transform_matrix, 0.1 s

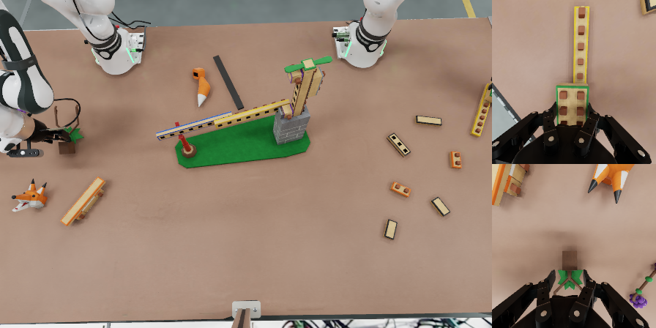R 400 -667 77, -20 1 -98, 3 -100 -1, 62. L 219 1020 47, -1 -1 -100, -51 -86 1, 64. Camera 867 30 1046, -34 -1 -94, 2 100 -2
right matrix: 0.979 0.029 -0.200 0.400 0.031 -1.000 0.006 -0.667 -0.200 -0.012 -0.980 0.077; gripper: 0.062
left matrix: 0.862 -0.507 -0.014 0.219 -0.507 -0.862 -0.006 1.020 -0.009 0.012 -1.000 0.047; gripper: 0.064

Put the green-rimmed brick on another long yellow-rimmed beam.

right matrix: 0.979 0.029 -0.200 0.400 0.031 -1.000 0.007 -0.667 -0.200 -0.013 -0.980 0.077
left matrix: 0.862 -0.507 -0.013 0.219 -0.507 -0.862 -0.003 1.020 -0.009 0.009 -1.000 0.045; gripper: 0.024
